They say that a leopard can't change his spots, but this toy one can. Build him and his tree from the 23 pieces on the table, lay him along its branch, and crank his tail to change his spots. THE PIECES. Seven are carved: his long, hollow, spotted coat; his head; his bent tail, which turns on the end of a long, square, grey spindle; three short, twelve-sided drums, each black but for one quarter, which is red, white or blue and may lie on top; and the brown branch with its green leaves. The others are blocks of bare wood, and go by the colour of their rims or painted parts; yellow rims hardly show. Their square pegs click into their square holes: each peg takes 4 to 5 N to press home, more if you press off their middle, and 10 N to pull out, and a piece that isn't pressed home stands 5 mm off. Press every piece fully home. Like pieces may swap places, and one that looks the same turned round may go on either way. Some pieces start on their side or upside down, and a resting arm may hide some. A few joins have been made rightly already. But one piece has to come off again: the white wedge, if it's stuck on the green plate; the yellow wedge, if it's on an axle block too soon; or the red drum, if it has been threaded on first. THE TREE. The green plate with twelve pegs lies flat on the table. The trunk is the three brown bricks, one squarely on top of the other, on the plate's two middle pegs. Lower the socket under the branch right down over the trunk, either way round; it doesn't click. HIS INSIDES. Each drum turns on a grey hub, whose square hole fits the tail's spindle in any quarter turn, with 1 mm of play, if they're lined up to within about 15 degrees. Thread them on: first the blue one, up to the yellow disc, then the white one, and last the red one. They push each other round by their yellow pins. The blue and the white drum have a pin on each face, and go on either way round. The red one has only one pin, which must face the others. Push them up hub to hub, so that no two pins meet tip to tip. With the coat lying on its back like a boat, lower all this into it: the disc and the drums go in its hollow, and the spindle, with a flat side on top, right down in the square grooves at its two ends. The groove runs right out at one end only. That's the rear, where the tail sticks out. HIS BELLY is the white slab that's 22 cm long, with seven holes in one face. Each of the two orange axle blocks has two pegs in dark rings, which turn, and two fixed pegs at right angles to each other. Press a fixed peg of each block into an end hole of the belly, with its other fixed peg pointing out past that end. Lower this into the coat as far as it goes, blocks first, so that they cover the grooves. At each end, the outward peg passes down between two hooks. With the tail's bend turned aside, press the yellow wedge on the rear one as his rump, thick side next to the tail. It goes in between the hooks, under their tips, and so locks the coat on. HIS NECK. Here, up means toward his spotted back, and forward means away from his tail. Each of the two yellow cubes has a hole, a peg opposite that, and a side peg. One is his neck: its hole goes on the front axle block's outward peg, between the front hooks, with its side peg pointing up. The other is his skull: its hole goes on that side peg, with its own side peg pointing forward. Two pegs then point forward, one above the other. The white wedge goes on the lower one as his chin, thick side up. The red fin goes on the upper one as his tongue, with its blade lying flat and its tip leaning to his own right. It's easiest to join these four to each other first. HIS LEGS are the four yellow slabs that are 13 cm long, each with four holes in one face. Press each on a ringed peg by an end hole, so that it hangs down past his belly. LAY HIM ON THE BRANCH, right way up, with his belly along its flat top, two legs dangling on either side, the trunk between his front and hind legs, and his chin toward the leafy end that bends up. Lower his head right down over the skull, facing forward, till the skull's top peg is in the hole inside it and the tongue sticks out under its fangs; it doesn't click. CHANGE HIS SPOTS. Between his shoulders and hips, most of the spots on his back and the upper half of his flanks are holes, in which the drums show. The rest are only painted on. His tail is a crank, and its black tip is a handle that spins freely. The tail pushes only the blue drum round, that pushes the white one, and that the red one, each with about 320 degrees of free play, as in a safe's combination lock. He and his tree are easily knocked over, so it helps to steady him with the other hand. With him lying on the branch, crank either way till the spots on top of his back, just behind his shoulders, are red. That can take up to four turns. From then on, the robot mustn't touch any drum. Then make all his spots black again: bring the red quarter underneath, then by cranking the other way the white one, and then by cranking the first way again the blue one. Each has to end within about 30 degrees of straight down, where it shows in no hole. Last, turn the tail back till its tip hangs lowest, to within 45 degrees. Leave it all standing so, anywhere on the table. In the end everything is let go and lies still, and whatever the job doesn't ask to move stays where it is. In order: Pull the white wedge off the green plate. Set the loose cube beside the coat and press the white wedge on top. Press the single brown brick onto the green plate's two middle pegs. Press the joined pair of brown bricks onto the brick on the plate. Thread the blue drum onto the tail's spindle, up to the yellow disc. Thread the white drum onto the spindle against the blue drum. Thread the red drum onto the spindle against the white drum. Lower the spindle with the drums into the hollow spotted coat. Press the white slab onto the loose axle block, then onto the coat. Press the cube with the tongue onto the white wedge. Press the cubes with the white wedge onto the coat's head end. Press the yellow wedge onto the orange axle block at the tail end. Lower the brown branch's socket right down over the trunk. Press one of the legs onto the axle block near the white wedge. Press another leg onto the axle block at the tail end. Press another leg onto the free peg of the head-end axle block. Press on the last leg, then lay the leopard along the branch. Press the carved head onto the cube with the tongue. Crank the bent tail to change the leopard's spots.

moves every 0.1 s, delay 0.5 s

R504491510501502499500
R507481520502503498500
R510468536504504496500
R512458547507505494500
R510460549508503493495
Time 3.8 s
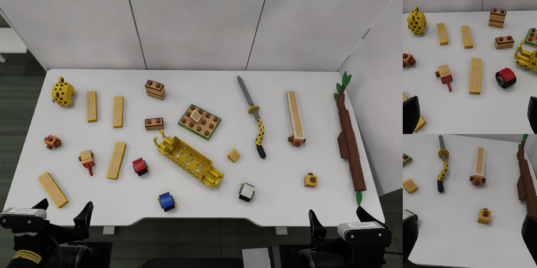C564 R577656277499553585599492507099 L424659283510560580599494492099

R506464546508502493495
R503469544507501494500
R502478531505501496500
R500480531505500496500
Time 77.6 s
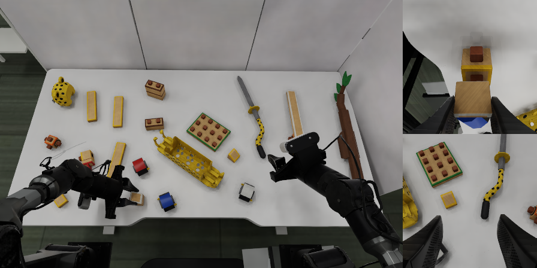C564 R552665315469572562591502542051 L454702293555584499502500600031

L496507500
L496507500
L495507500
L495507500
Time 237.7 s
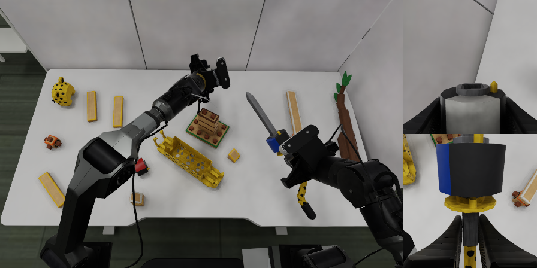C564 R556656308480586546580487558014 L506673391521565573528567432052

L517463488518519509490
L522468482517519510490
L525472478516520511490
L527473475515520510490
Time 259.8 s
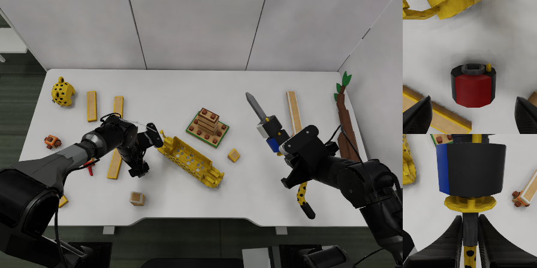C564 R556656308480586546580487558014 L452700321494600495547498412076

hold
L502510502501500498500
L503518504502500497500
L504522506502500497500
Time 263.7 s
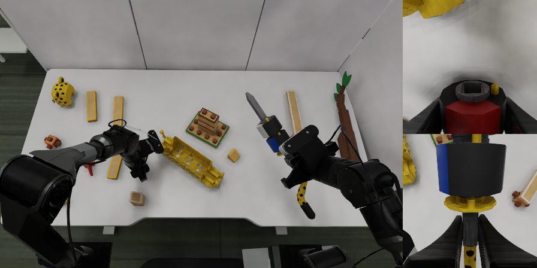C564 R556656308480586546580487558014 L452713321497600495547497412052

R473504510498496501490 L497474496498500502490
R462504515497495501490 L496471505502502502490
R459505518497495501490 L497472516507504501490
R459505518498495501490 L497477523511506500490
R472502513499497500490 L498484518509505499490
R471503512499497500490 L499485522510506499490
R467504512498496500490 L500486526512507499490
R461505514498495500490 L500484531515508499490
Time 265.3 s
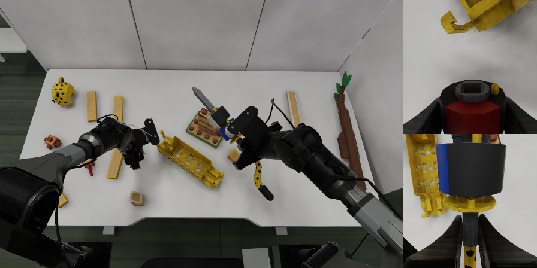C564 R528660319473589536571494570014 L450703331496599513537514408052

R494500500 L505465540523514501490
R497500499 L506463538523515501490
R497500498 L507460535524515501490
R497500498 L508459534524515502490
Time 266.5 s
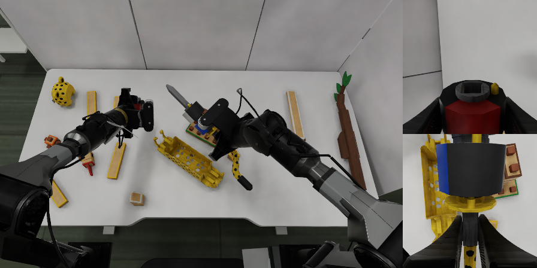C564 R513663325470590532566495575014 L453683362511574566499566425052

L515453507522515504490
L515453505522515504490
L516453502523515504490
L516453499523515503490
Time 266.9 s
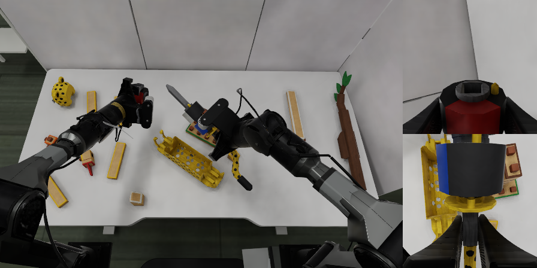C564 R513663325470590532566496575014 L457672367522559578486581442052

L517453496523515503490
L517454493522515504490
L517458490521515504490
L515462489519513503490
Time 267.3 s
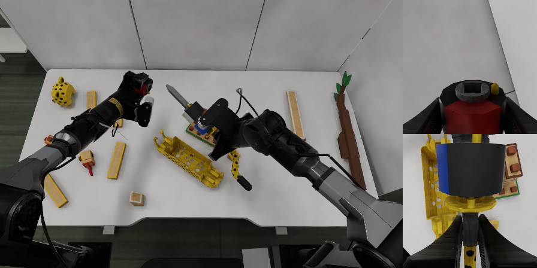C564 R513663325470590532566496575014 L462660370535542584474590466052

L512468490516510502490
L511475490512507501490
L510481490510505501490
L510486490508504500490
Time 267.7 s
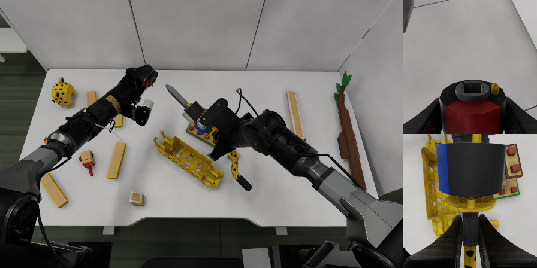C564 R512663325470590532566496575014 L467650369548525584467594491052

L508488491506503500490
L509489492505502499490
L509490492504501498490
L509491492503501498490
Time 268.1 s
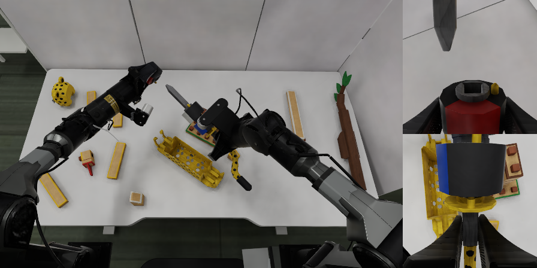C564 R513663324470590531566496575014 L471643366557515581464593507052

L508491493503500498490
L505490495503500498490
L503489497503500498490
L502489498503500498490
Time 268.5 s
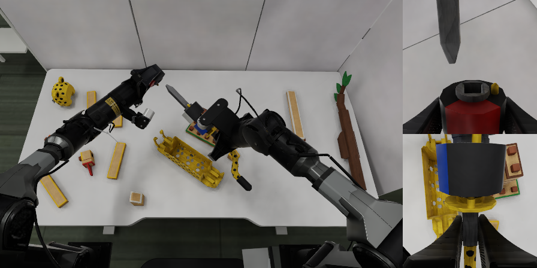C564 R513663324470590531566496575014 L473643364559513580463592512052

L502489498503500499490
L502489498503500499490
L502489498
L502489498
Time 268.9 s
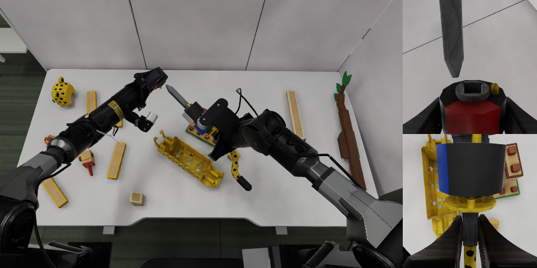C564 R513663324470590531566496575014 L475643362559513580463592512052

L502489498
L502489498
L501492499
L500495500
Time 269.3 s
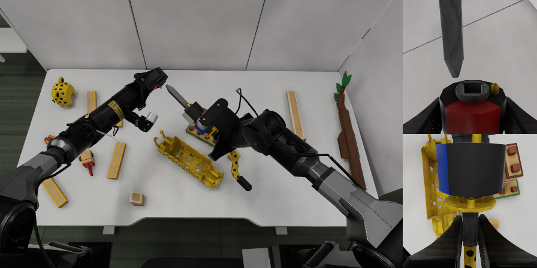C564 R513663324470590531566496575014 L475643362559512580463592513052

L500497500
L500498500
L500498500
L500498501
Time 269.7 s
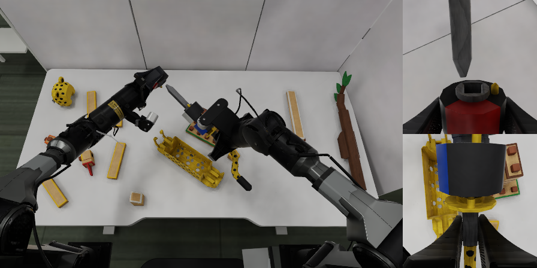C564 R513663324470590531566496575014 L475642362559511580464592514052

L500498500
L500498500
L500498501
L500498500
L500498500
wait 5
L503499501502501496490
L505499501505503493490
L505498499505502494490
L504501498502501496490
L503504498
L504506497
L504507497
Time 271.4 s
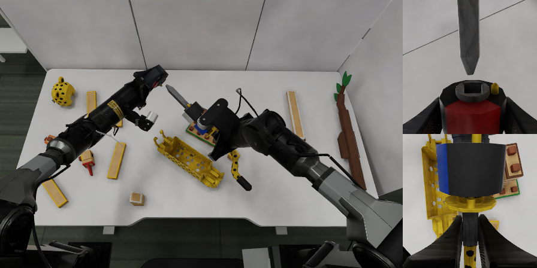C564 R513663324470590531566496575014 L476640362559508580466593516052

L505506496
L505506496
L506506496
L506506495
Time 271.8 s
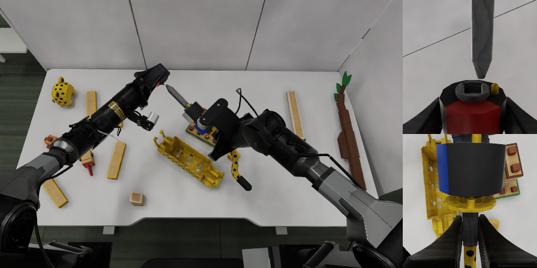C564 R513663324470590531566496575014 L477639361560502580471594520052

L506506495
L508506494
L508505493
L507504494
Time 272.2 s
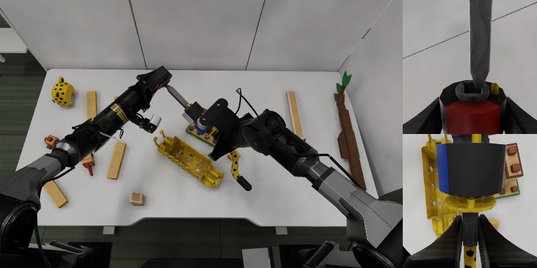C564 R513663324470590531566496575014 L478640360561502580471594519052

L507504494
L507504494
L507503494
L508503493
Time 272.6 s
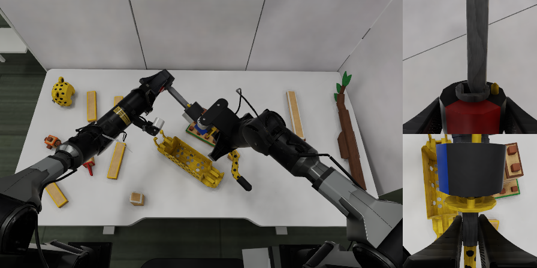C564 R513663324470590531566496575014 L480641359560503580470594519052

L508503494
L507503494
L507502494
L507502494
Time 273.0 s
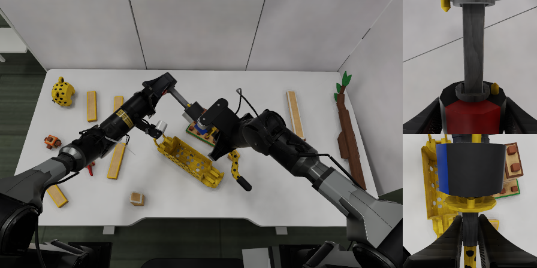C564 R513663324470590531567496575014 L481643357560503580470594518052

L506502494
L506503494
L506505495
L506506495500500499490
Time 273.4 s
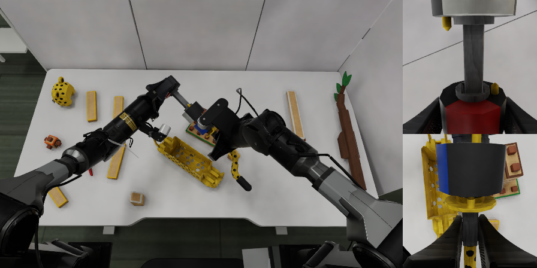C564 R513663324470590531567496574014 L483644356560503580470594519052

L505505496
L506505496
L508506495
L508506495
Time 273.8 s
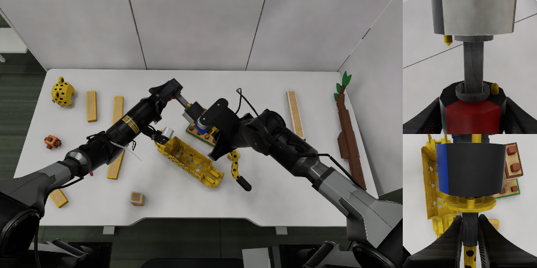C564 R513663324470590531567496574014 L485645354560503580470594519052

L508506495
L508506495
L508506495
L508506494
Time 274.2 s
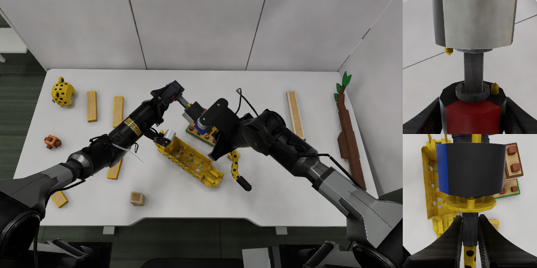C564 R513663324470590531567496575014 L486645353560503580471594518052

L508506494
L507506495
L508506495
L508506494
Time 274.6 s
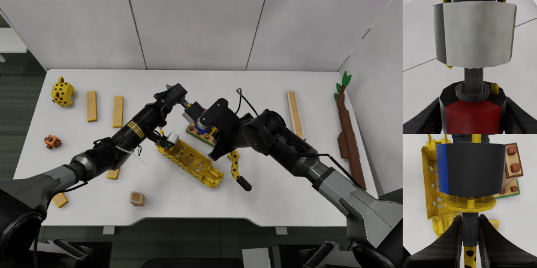C564 R513663324470590531567496575014 L488646351560503580471594518052

L508506495
L505505496
L503504498
L503504498
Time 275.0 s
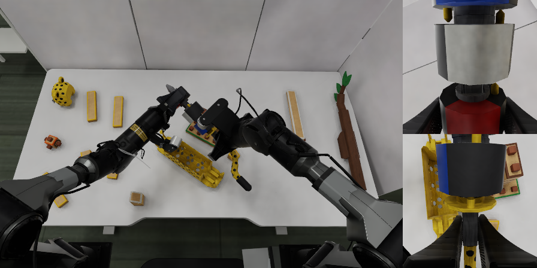C564 R513663324470590531567496575014 L490647350560503580471594518052

L503504499
L503503499
L503504499
L503503499
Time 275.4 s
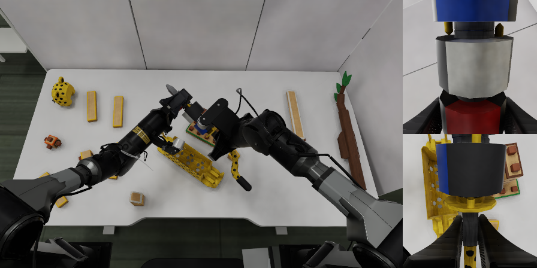C564 R513663324470590531567496575014 L491648349560503580471594519052

L502503499
L502503499
L502504499
L502503499
L502503499
L502503499
L502503499
L502503499
L502503499
L502503499
L502503499
L501503500
L501502500
L501502500
L501503500
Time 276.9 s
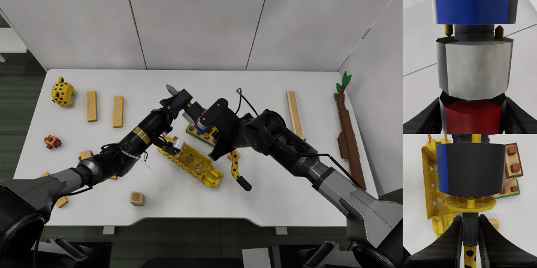C564 R513663324470590531567496575014 L491648348560502580471594519052

L501503500
L501502500
L501502499
L501502499499499501520
L501503500499499501520
L501502500499500501516
L499503501
L498503501
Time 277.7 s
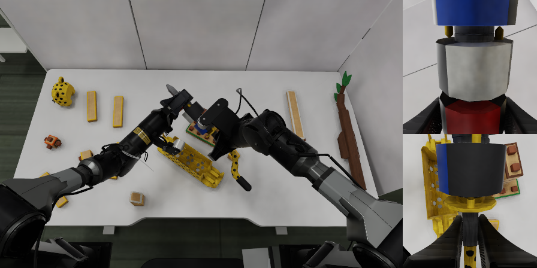C564 R513663324470590531567496574014 L492648348560502580471594519052

L498503501
L498503501
L490506491
L481508480497500502500
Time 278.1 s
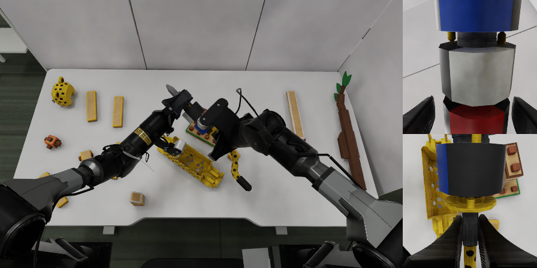C564 R513663324470590531566496575014 L492648348560502580471594519070

L472511483493497500500
L467509492489494497500
L468511509485491494500
L469513520482489492500
L471513525481488490500
L471510527482487490500
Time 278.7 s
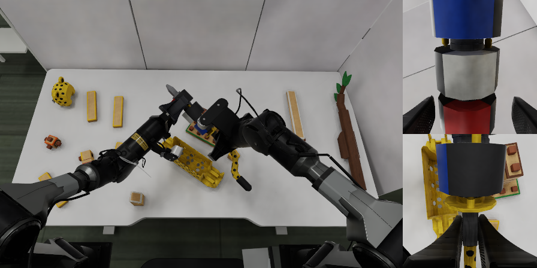C564 R513663324470590531566496575014 L489650344560505579470594517070

R499508494498498497490 L470510528482486489500
R498517489495498494490 L470512528482485489500
R497529482492497490490 L470512526482485488500
R499538477489497487490 L470511524483485488500
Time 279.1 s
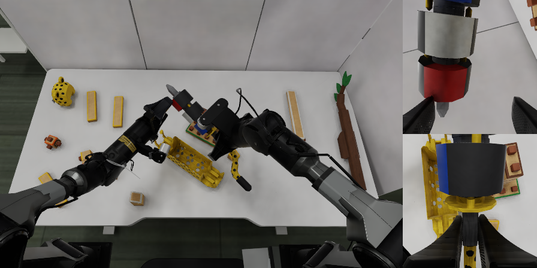C564 R513663324470590531567496574014 L480654346553514583475597499070

R502531482490498488490 L477508517488488491500
R503531481490498488490 L476508517488488491500
R503533479490498487490 L472509518487486489500
R504524485493499489490 L479506514490489491500
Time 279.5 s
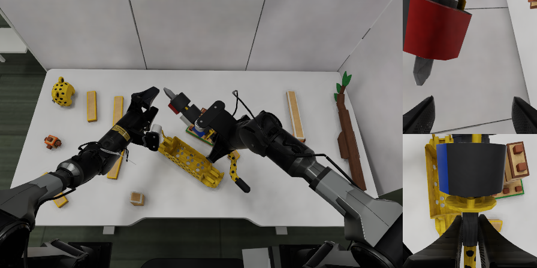C564 R511665323471591529565497576013 L471657354543525587488597478070

R505523488494499490490 L476506514490488491500
R505522491494500491490 L473507515489486489500
R506522495495500491490 L468508516487484487500
R506521497495501492490 L465509516486483486500
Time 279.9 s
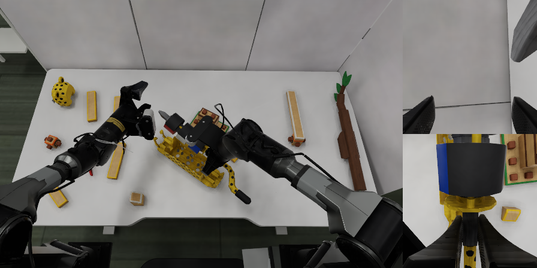C564 R509676316481597517561498579013 L463660360534534588501593464070

R506513498497501494490 L465509514486482485500
R505506499498501496490 L465509513487482486500
R505501500499501497490 L466509511488482486500
R505500500 L465508510488481485500
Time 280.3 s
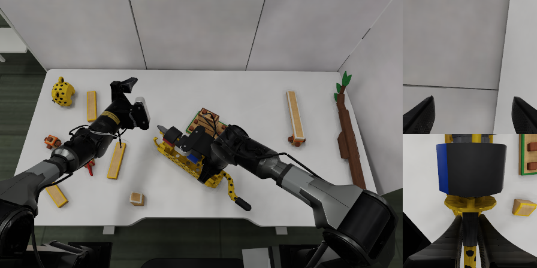C564 R509682312488599511559498581013 L457662364527540588513589456070

R505499500 L466508508488481485500
R505499500 L466509507488481485500
R505499500 L466510505489481485500
R504499500 L467511504489480485500
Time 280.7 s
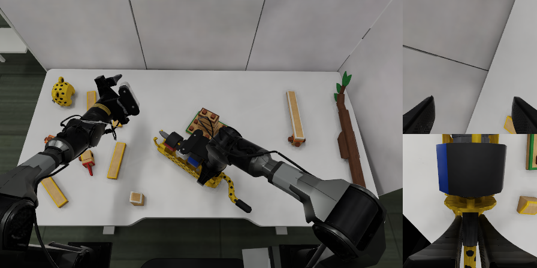C564 R509688311493599507558499581013 L445665369516550585537577448070

R504499500 L468511503489480486500
R504499500 L468511502489480486500
R505500500 L468512500490480488500
R505500500 L467513498490480488500
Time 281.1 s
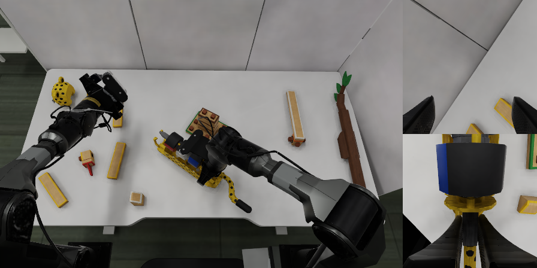C564 R510688311493600507558499581013 L435668372507559581559563449070

R504500500 L467514497490479488500
R503500500 L468514496490479488500
R503500500 L469514495490479487500
R503500500 L469515494490480488500
